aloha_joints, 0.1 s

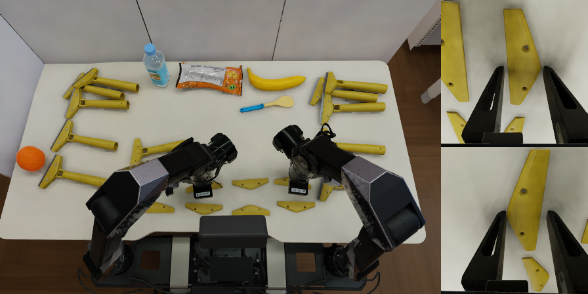R joints 31 106 -64 49 1 131, 216 -187 13, 0 1 -100, -99 15 0, 39. L joints -51 119 -84 55 -2 -149, 207 70 13, 1 -1 -100, 99 14 1, 39. Camera -3 2 857, 36 2 -93, 1 -100 -2
[-0.894, 2.086, -1.464, 0.953, -0.026, -2.603, 0.40, 0.544, 1.855, -1.122, 0.857, 0.019, 2.294, 0.40]

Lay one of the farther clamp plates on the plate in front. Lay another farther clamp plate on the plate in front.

[-0.892, 2.098, -1.459, 0.949, -0.027, -2.601, 0.19, 0.539, 1.862, -1.110, 0.837, 0.017, 2.289, 0.19]
